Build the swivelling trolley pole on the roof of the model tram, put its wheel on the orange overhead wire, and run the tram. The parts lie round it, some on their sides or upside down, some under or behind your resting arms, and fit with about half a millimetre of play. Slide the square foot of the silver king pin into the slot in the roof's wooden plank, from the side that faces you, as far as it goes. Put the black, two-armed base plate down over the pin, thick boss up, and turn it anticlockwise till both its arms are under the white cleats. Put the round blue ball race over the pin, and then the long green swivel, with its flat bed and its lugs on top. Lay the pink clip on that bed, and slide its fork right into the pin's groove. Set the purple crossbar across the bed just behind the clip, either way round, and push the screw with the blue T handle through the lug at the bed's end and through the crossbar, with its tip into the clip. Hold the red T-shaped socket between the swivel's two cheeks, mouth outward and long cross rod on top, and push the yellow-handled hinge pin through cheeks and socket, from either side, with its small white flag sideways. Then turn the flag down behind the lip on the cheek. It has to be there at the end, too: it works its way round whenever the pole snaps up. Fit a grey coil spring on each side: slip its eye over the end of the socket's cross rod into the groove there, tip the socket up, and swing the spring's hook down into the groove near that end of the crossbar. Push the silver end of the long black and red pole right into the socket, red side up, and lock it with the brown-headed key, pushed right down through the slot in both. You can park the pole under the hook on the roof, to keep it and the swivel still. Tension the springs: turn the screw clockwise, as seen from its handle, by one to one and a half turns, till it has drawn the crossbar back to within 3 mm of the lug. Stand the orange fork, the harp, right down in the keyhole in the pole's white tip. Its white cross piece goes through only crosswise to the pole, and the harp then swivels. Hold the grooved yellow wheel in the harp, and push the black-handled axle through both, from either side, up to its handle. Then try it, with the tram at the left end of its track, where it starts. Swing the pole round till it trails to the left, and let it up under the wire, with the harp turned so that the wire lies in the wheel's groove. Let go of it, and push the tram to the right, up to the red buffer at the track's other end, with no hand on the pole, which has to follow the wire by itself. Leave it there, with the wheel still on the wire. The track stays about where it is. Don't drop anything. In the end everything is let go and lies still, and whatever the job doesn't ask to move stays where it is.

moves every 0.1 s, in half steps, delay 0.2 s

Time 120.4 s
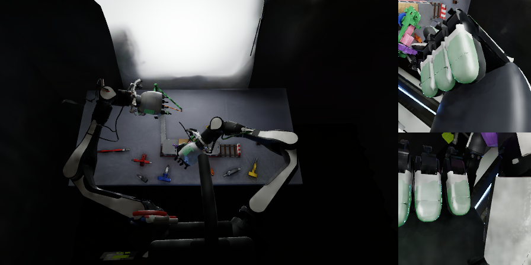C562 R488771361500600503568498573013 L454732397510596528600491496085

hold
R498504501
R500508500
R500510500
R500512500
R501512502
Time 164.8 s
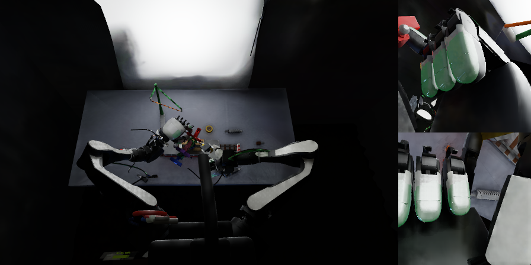C562 R520777369523546586527412540042 L491770389566572521545440566011

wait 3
R497500499503502497490
R497502497507504495490
R494502496507500495490
R491502493
R493500494
R497500497
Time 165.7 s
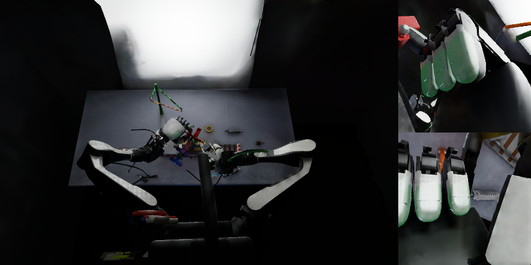C562 R521777370527542587526410536042 L491771389566572521544440567011

hold
R497500497
hold
hold
hold
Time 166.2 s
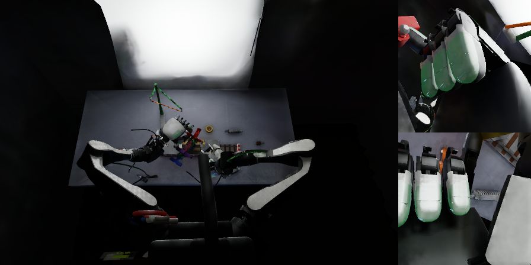C562 R521777369526542587526410536042 L491771389566572521544440567011

hold
R501498502
R501496502
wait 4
R495500504
R490500507
R492500506
R488500507
